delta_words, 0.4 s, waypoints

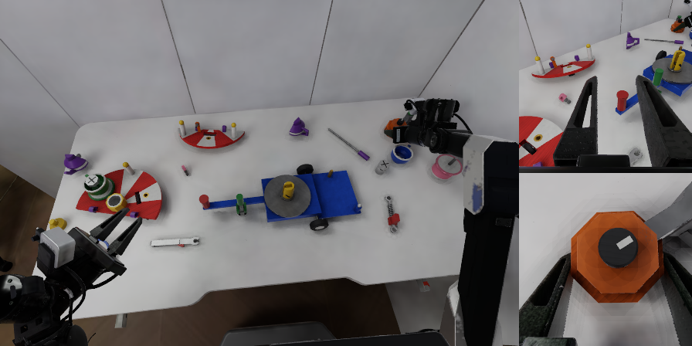R 445 672 558, -8 69 72, 99 -3 14, 60. L -242 467 172, 56 0 83, 83 0 -56, 28. Camera 688, 0 86 51, 100 0 0

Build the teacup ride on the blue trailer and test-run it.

R right 3 up 21 tipaway 0 close 15 L right 0 tipaway 0 close 1
